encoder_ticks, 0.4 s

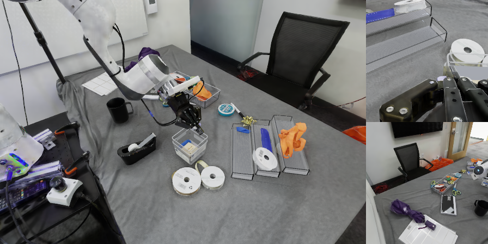R joints -3 40 -15 -110 -86 137 -42, 587 -325 101, 12 -84 -53, -98 -18 6, 3. Camera 266 -730 624, 39 63 -68, 82 -57 -5
2015,2505,1883,792,1075,3602,1566,3

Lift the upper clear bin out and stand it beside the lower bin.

2020,2413,1881,753,1112,3585,1493,0
